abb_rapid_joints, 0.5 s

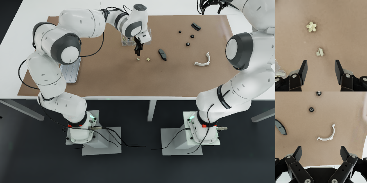R joints -1 -5 1 -99 -3 91 4, 520 -410 337, -6 -6 -100, -3 -100 6, 87. L joints -21 13 -27 -112 8 123 61, 440 9 99, -2 1 -100, -94 34 2, 54. Camera -302 3 987, 43 2 -90, 1 -100 -2
T_ROB_R: MoveAbsJ [-0.9,-5.2,0.8,-98.8,-3.0,90.7,3.7], vmax, fine, tool0;
T_ROB_R: g_MoveTo 86.9;
T_ROB_L: MoveAbsJ [-20.6,13.1,-27.0,-112.2,8.0,123.4,61.4], vmax, fine, tool0;
T_ROB_L: g_MoveTo 53.7;

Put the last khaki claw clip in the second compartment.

T_ROB_R: g_MoveTo 87.6;
T_ROB_L: MoveAbsJ [-19.5,13.8,-26.3,-115.5,9.1,128.4,63.5], vmax, fine, tool0;
T_ROB_L: g_MoveTo 54.1;
